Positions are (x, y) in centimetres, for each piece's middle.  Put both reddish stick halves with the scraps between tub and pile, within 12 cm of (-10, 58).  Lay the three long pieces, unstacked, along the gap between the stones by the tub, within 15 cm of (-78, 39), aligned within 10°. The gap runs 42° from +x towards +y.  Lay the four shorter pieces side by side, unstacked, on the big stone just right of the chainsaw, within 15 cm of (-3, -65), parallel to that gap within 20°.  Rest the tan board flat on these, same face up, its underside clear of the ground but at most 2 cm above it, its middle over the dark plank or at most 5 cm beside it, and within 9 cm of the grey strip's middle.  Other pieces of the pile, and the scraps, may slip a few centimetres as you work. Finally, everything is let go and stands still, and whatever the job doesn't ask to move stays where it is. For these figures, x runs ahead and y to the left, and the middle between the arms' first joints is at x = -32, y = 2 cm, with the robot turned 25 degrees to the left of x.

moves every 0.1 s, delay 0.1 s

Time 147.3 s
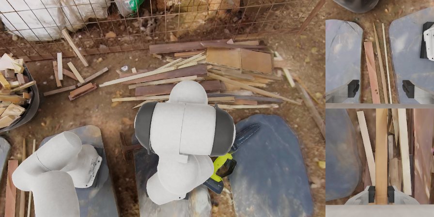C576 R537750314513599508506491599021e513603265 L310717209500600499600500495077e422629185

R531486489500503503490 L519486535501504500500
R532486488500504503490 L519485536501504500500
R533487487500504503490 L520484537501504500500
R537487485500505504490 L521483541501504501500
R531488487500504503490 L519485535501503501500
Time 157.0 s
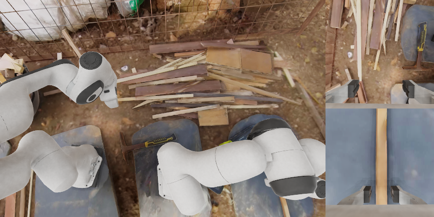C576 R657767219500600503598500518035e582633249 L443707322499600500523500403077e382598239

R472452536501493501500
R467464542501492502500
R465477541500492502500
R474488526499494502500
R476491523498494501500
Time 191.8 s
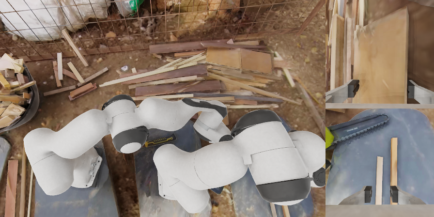C576 R642749234499600505598500518033e565614251 L569766300499586551502551414077e468659277

L498475506
L497472507
L496470508
L496471508498501502500
L495471508497501502500
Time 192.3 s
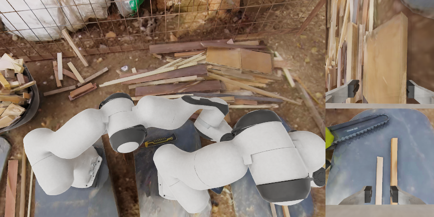C576 R642749234499600506598500518033e565614251 L570759302501585552502552415077e466655278

L495474509497500503500
L494476509497500503500
L495479508497500503500
L495482506497500503500
L494486505496499503500
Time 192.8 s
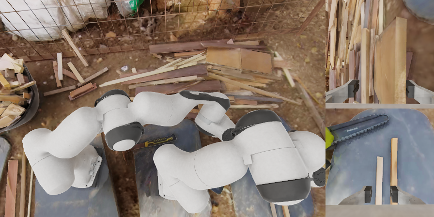C576 R642749234499600506598500518033e565614251 L570751307502585553501553415077e464651279

L494489504496499502500
L495492501496499502500
L495494499496499502500
L495496498496500502500
L495497498497500503500
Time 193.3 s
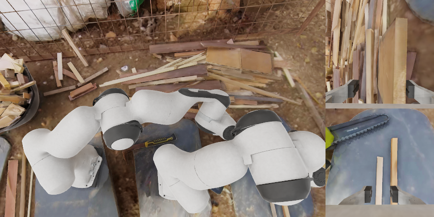C576 R642749234499600506598500518033e565614251 L570748309501585552502552415077e463650280

L495497498497500503500
L496496498497500502500
L496496498497500502500
L497496499
L498498499
hold
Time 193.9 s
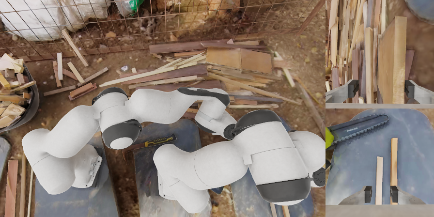C576 R642749234499600506598500518033e565614251 L569747308500587550500550413077e463649280

hold
hold
hold
hold
hold
R499500500500500500526 L501504503500499500460
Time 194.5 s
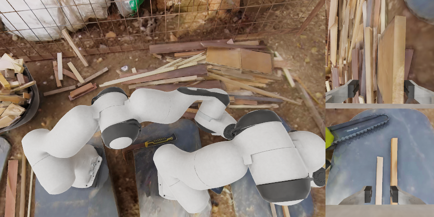C576 R642749234499600506598500518033e565614251 L569747308499587550500550413077e463648280

R499500500500500500526 L501508505500499500460
R499500500500500500515 L501508505500499500460
L502508505500500499460
L502508504500500499481
L502508504500500499481
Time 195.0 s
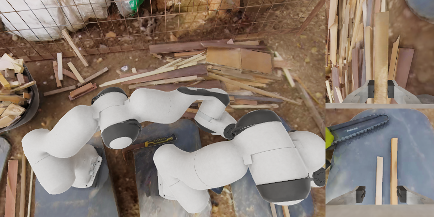C576 R642749234499600506598500518057e565614251 L568747308499587550500550413020e462648280

L502508504500500499481
L502508504
L502508504
L502507504
L502496501
L502484499
L498470497
L493456496499500499490
L489447494498500499490
L475447496496500500490
L462452498495500501490
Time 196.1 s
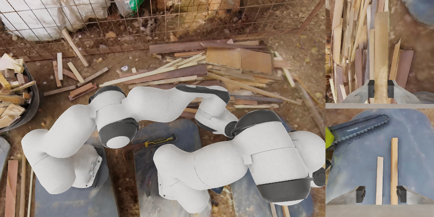C576 R642749234499600506598500518057e565614251 L568741309500588548502548412020e460645281

L451458500494501501490
L459469499496501501490
L458472498496502500490
L456473497495502500490
L453472496494502500490
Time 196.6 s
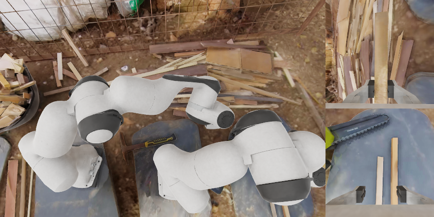C576 R642749234499600506598500518057e565614251 L556732312499591542503542409020e450632284

L462475496496501500490
R499496506499498498500 L459474498496501500490
R498493511498495495500 L457474498495501500490
R496491516497493493500 L453473498494502499490
R495492514497494495500 L462476497496502499490
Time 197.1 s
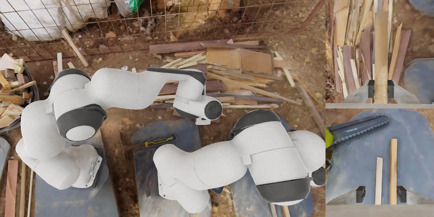C576 R642748235501600505598498519057e564614251 L543727314498594534503534406020e440623285

R493491517497492494500 L459476498497502499490
R492489518496490492500 L456477497496501500490
R492486521495488490500 L451477496495501500490
R492489516496490492500 L461480496497502500490
R491489518497489493500 L458480498498502500490
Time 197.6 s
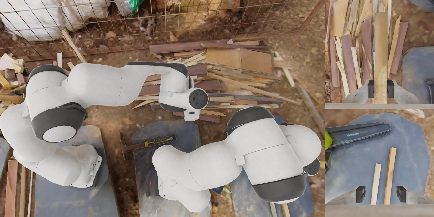C576 R640745243511599502595489528057e559611252 L529723316499597526504526404020e429614283

R491488519497487492500 L456481497497502500490
R492487521496486491500 L452481497495501500490
R493489516497489493500 L461483497
R492490518497489493500 L459483499498501500490
R492489520497487492500 L457484498498501500490
